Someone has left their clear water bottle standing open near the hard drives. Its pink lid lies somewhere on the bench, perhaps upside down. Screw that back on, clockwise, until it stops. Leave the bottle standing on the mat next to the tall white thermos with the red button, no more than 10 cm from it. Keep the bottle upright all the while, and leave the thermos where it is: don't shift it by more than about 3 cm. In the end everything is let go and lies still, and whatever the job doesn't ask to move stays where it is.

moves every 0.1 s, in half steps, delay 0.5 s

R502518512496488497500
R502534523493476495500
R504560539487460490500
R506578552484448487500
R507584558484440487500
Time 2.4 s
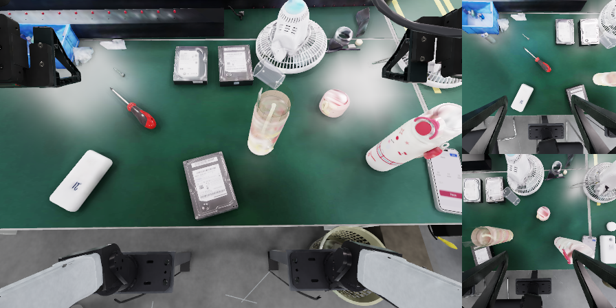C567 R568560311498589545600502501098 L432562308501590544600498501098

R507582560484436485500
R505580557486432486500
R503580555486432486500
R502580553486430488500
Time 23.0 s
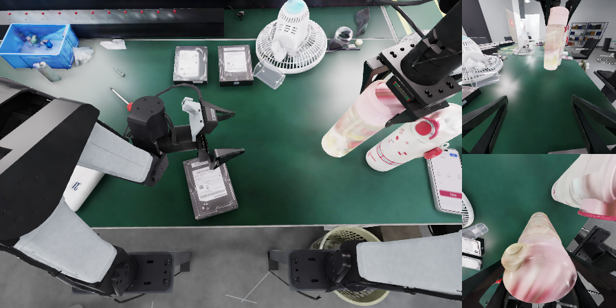C567 R570584311499600503539503408072 L505611313597513520521498402098

R507480493505490497490
R507480495505490497490
R507480495505492497490
R505480495505492497490
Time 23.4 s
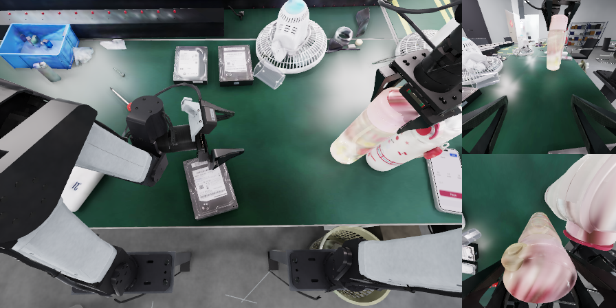C567 R574587309498600498540500408072 L505611313597513520520499402098

R505482495505494497490
R503482496505496497490
R503484496
R502488498
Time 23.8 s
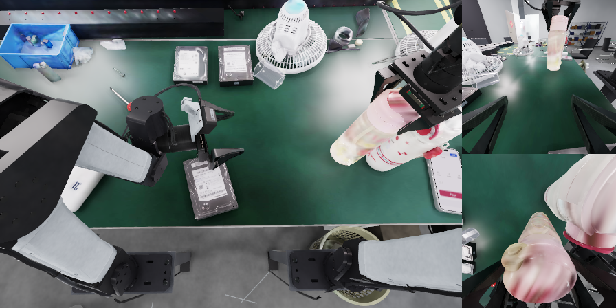C567 R575587309498600498542499409072 L505611313597513520520499402098

R500494498
hold
hold
hold
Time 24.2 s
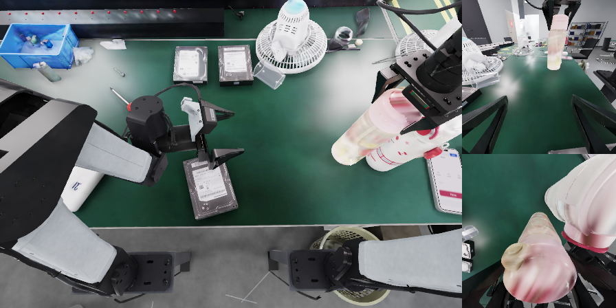C567 R575586308498600499545500411072 L505611313597513520520499402098

hold
R500510502500518500490
R500520502500534500490
R500520502500532500490
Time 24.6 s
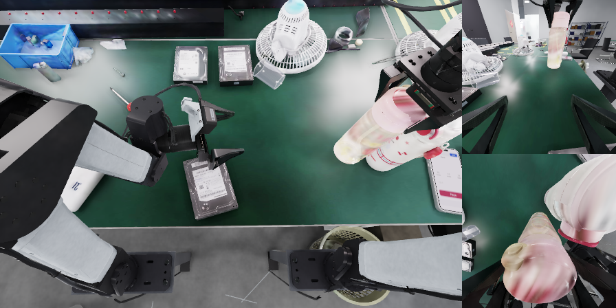C567 R575585308499600500545500411072 L505611313597513520520499402098

R500524502500534500490
R501524504502534500490
R500526502502536500490
R500522502502528500490
R501520504502520500490
R501522506502512500490
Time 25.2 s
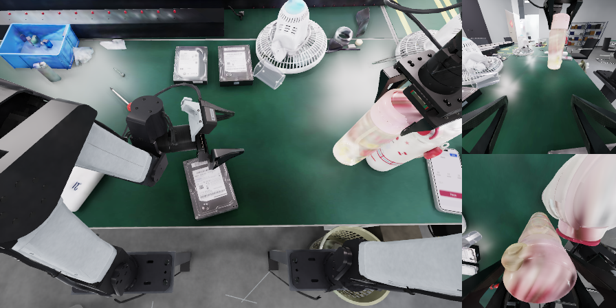C567 R575586308499600499535500406072 L505611313597513520520499402098

R501522504500508500490
R500518502
R500512502
R500512502
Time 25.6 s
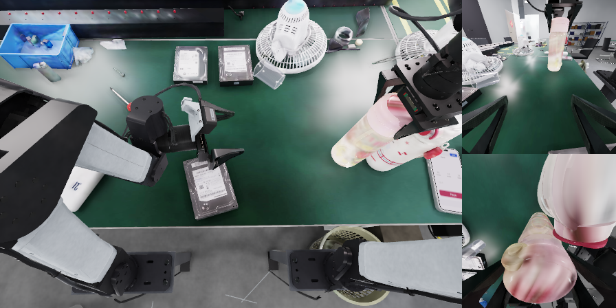C567 R575588307499600500522500403072 L505611313597513520520499402098

R500512500
R500512500
R500508500
R500506500
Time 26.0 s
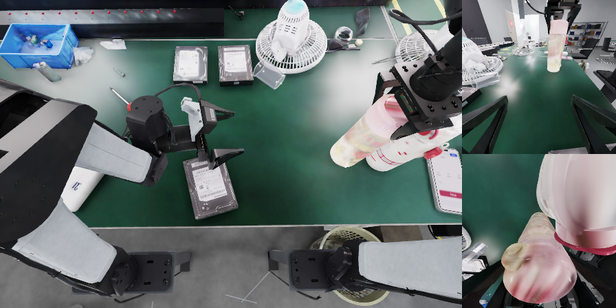C567 R575590308499600500520500402072 L505611313597513520520499402098

R500504502
R500504502
R500504502
R500504502
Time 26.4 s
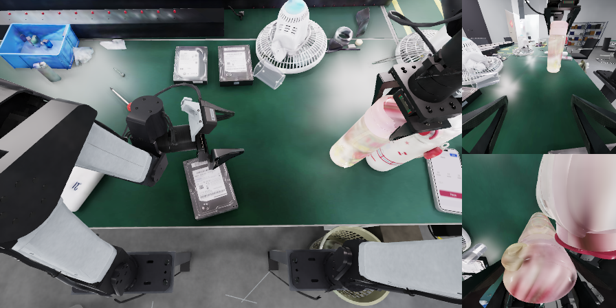C567 R575590308499600500519500402072 L505611313597513520520499402098

R500504502
R500504502
R500504500
R500504500
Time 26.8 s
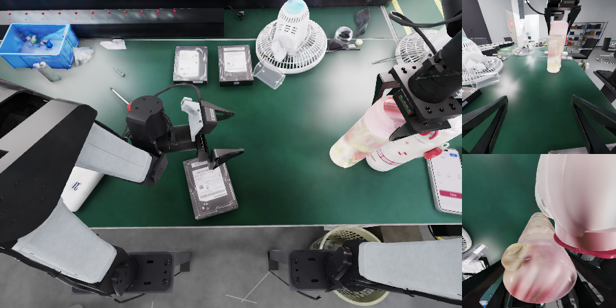C567 R575591308499600500518500402072 L505611313597513520520499402098

R500504500
R500504500500500500527
R500504500500500500527
R500504498500500500524
hold
R500496500
R500496498
R500476500508500499500
R500456500517500497500
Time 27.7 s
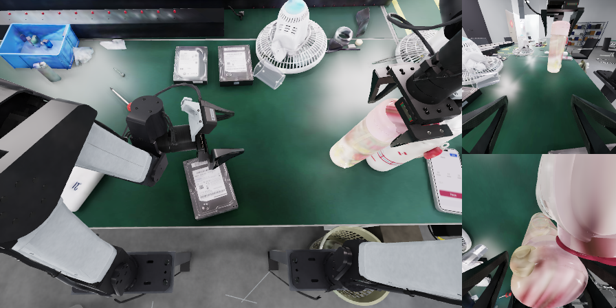C567 R575592308499600500518501402097 L505611313597513520520499402098

R500422502530500493500
R500390502542500490500
R500378502546500489500
R500384498544500489500
R498426498527500494500
